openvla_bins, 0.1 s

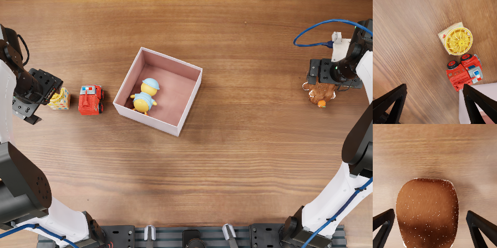R 402 -132 911, 2 4 100, 99 10 -2, 94. L -348 -49 789, -2 26 97, 47 -85 24, 76. Camera 884, 1 -31 -95

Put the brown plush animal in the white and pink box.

128 128 128 127 127 128 196 128 128 128 128 128 128 201
